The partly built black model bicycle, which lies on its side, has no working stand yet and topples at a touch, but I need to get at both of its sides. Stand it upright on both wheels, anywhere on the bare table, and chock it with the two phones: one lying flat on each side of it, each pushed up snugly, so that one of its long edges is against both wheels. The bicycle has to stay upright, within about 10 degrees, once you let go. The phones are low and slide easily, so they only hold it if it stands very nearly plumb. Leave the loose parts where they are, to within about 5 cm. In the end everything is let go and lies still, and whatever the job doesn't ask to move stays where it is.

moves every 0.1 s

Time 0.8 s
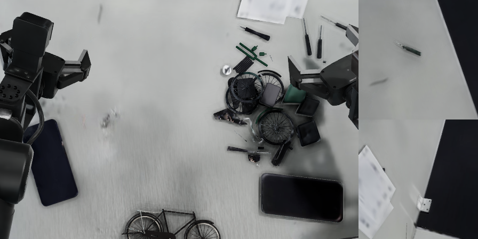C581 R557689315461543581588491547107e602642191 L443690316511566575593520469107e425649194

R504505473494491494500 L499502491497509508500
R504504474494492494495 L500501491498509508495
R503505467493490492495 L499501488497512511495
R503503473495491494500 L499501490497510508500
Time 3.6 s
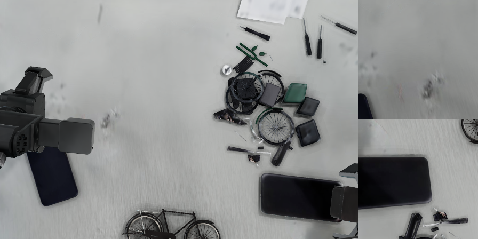C581 R567700243466594506516500599097e638598196 L440695287509592538486539409097e386611206

L494504485495518506495
L494503486495518506500
L495503485495518506500
L494503486495518506500
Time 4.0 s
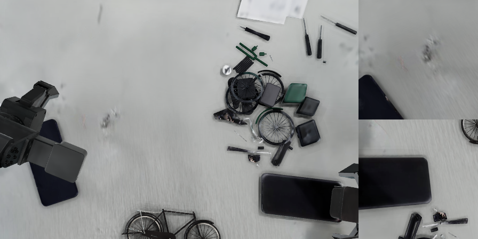C581 R567700243466594506516500599097e638598196 L439696281511595528459530414093e384605206

L495504486495518505500
L494503486495518505500
L494503486495518506500
L494503487495518506500
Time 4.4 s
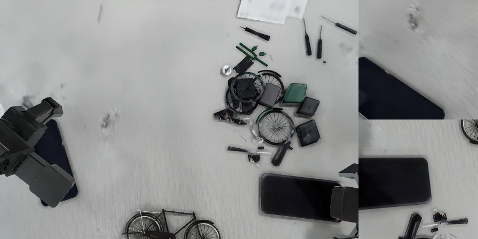C581 R567700243466594505516500599097e638598196 L437697274510598518435520427093e383602207

L496503486495518505500
L496503487495518505500
L496503486495518505500
L496503488495517505500
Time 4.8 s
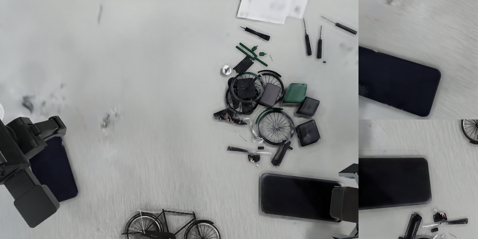C581 R567700243466594505516500599097e638598196 L436699268506599508417510445093e384603208

L497502490496514504500
L498502493497511503500
L499501496499506502500
L499501496499506501500
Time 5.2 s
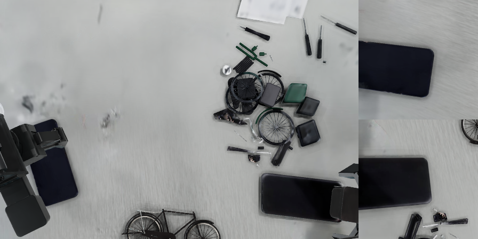C581 R567700243466594505516500599097e638598196 L435699265503600504410505457093e384604209

L499501494498508502500
L498502494497509503500
L499502494497509502500
L499501496499505501500
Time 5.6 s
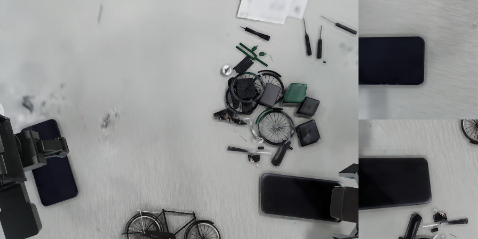C581 R567700243466594505516500599097e638598196 L435700263501600500405501468093e385605210

L500501499
hold
hold
hold
R493512502500499500500 L501515499
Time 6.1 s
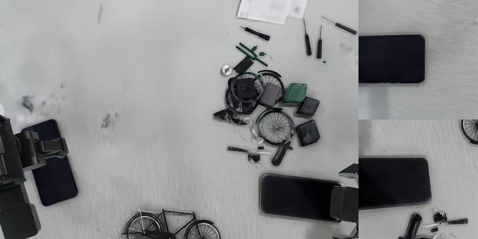C581 R567701243466594505516500599097e638599197 L434700263500600501405500469093e385606211

R486525505500498500500 L502529500499499500500
R484526507501497500500 L501531498
R485522508 L501526498
R487520506 L500523499
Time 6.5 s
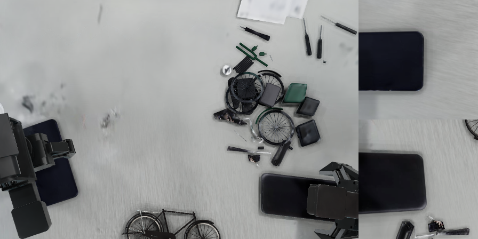C581 R561710245466594504513500599097e635609202 L435711263500600500405500468093e387612212

R489517505500499500500 L500520499
R491514504 L499516499500499500500
R493509504 L500511499
R495507502 L500509499
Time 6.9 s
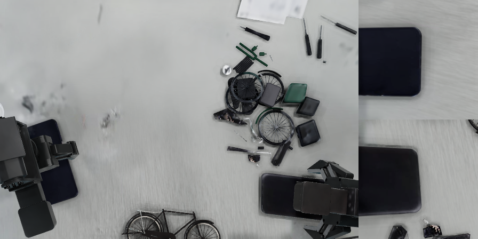C581 R558715246466594504512500599097e632616202 L435717263500600500405500467093e389616212

R496507502 L500508500
R496507501 L499508499
R496507501 L500508499
R496507501 L500508499
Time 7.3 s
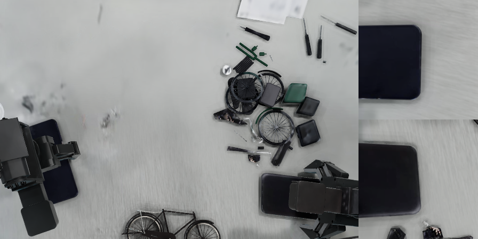C581 R557718246466594504512500599097e631618202 L435720263500600500406500467093e390617213

R496507501 L500508499
R497504501 L499505499
R498501501500500500460 L500502499500500500460
R498499501501500500460 L500501499500500500460
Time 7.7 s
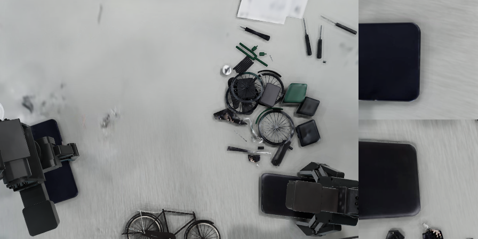C581 R557720246467594504512500599083e630620202 L435721263500600500406500467079e391618213

R498499501501500501460 L500501499500500500460
R499500499500500501460 L500501499500500500460
R499500500500500500460 L500501500500500500460
R500500501500500500460 L500500500499500500460
